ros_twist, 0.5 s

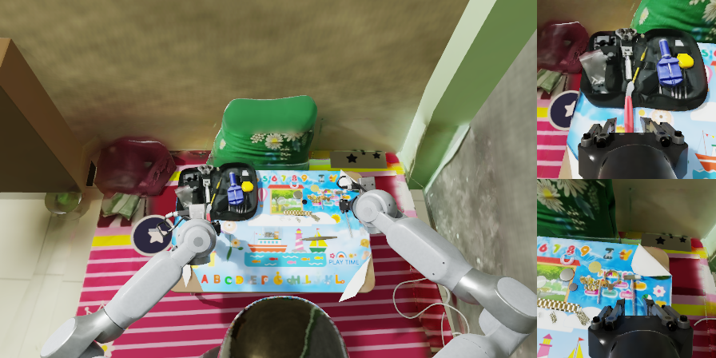R 596 -237 43, 47 6 -88, 13 -99 0, 29. L 515 190 44, 47 5 -88, 10 -99 0, 38. Camera 7 25 1304, 47 -1 -88, 0 -100 2

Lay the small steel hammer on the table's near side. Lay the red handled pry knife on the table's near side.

right_twist: {linear: {x: 0.015, y: 0.002, z: -0.051}, angular: {x: -0.01, y: 0.00, z: 0.03}}
right_gripper: {position: 0.024}
left_twist: {linear: {x: 0.012, y: -0.004, z: -0.057}, angular: {x: -0.01, y: 0.00, z: 0.00}}
left_gripper: {position: 0.038}
